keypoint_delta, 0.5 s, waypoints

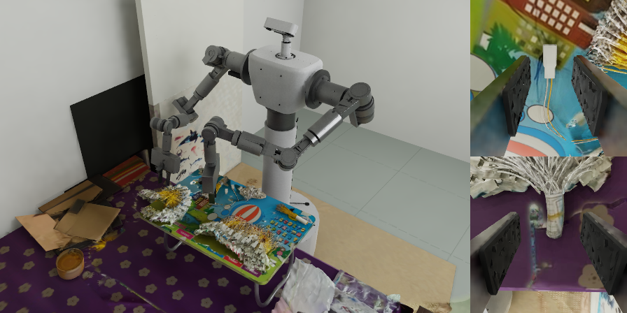R -376 1378 1770, -13 97 -18, -80 0 60, 45. L -94 1146 1368, 1 100 1, 12 -1 99, 31. Camera 1466, 0 56 83, 100 0 0

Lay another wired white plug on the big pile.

R496498498498501504505501499 L498521499498500493500499502
